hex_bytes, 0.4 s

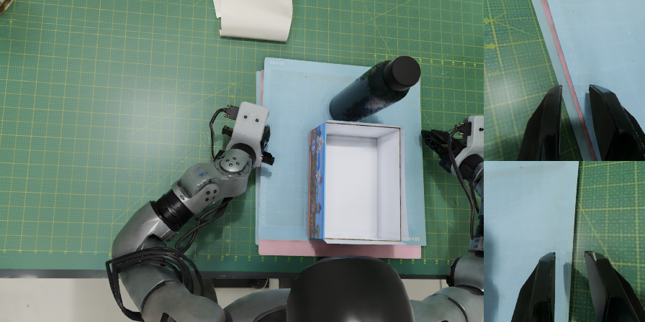R 517 829 174, -26 70 67, 96 29 7, 21. L 169 833 178, 43 65 62, 90 -27 -34, 20. Camera 858, 16 98 13, 99 -16 0

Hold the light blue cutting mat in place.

7D580883B8028077FABE37CF7FE83A800800800C01
